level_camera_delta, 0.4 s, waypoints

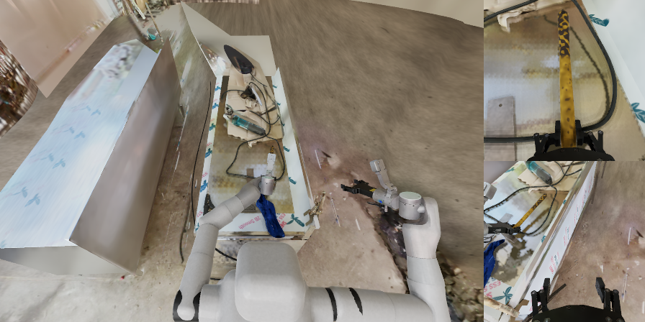R 513 803 515, -32 60 73, 93 4 38, 70. L 173 1022 703, 16 70 69, 98 -4 -19, 22. Camera 1051, 1 78 63, 100 -1 0

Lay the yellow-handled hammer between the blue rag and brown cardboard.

L500509500500500501478
